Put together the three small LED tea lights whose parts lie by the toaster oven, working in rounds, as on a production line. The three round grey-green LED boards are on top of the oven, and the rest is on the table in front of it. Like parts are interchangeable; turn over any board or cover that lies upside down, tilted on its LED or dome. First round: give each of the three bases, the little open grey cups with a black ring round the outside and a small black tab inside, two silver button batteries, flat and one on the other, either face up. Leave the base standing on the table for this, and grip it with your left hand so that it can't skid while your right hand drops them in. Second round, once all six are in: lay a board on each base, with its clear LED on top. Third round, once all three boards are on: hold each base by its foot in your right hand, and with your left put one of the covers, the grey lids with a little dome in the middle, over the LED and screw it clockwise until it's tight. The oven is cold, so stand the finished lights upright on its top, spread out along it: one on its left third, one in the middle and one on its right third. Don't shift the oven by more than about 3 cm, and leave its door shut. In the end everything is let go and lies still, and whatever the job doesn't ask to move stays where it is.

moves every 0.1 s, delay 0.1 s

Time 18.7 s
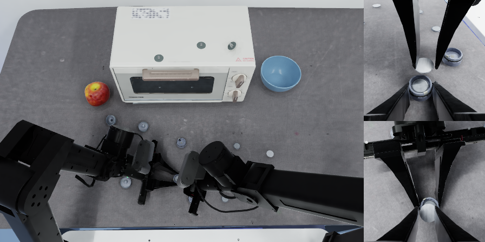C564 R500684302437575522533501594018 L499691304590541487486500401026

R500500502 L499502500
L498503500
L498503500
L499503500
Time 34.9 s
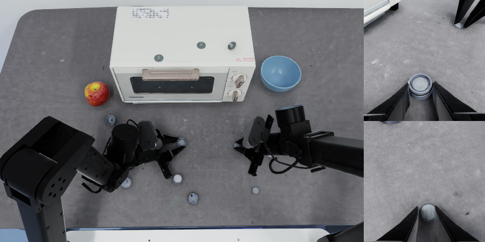C564 R540691328439574528542500591018 L501692331581542541546500411026

R501486500
R500488500
R499494500
hold
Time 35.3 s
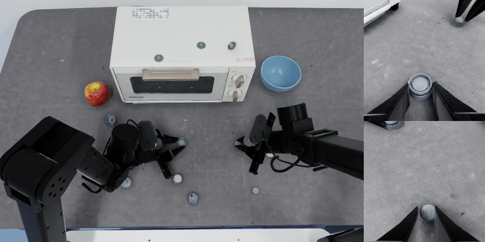C564 R540688328440575528542500591018 L501692331581542541546500411026

hold
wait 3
R490494501
R480489501
R469488501
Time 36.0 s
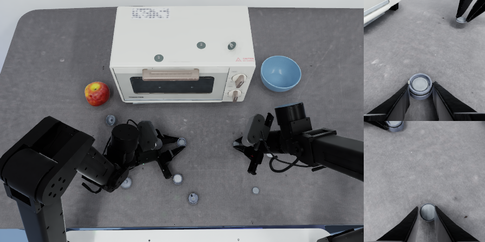C564 R536686327439574527541500591018 L501692331581542541546500411026

R464491502
R451491503
R441490505
R446491505
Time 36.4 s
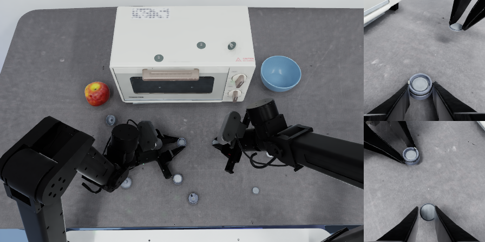C564 R521683327439575526540500592018 L501692331581542541546500411026

R457495506
R471504507
R478510507
R490508506
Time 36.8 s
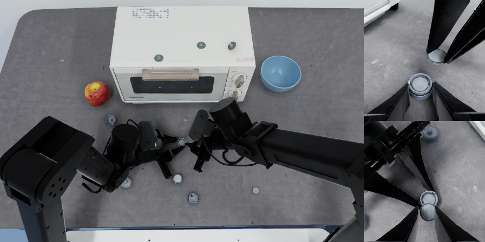C564 R504683328440575527541501591018 L501692331581542541546500411026

R496502505
R499498504
R499499504
R499500503
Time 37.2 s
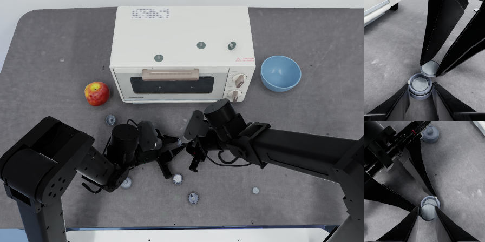C564 R503684328440575527541501591018 L501692331581542541546500411026

R499499503
R500500502
hold
hold
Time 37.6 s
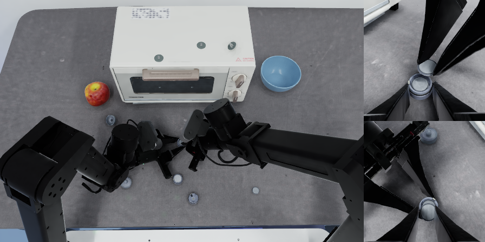C564 R503684329440575528542500591018 L501692331581542541546500411026

hold
hold
R497503502
R494506504
R494508503
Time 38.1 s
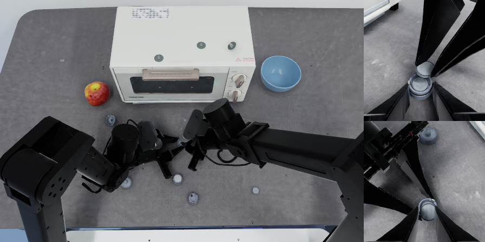C564 R502685329440575528542500591018 L501692331581542541546500411026

R495508502
R497505501
hold
hold
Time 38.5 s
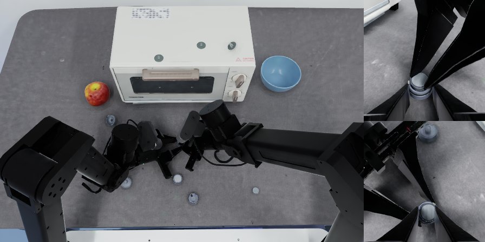C564 R501688330440575528542500591018 L501692331581542541546500411026

hold
hold
hold
R500499500500499500514
R500499500500499500507
